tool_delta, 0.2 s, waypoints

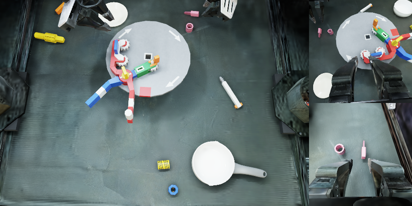R 163 723 571, -57 80 15, 22 -3 98, 29. L -119 574 413, 73 67 -14, -19 -1 -98, 21. Camera 776, 0 95 33, 100 0 0

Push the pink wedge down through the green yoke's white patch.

R497499510501498501501 L501500500500500500499
